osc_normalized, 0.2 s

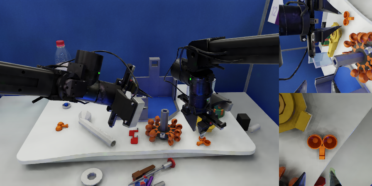R 295 -180 56, 6 -11 -99, -92 -40 -2, 27. L 303 -23 159, 24 -89 -38, -15 35 -92, 31. Camera -209 29 465, 88 -6 -48, -7 -100 0

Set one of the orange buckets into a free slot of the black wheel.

[-0.017, -0.020, -0.097, -0.014, 0.019, 0.000, 0.38, 0.003, 0.001, -0.002, 0.000, 0.000, 0.000, 0.32]
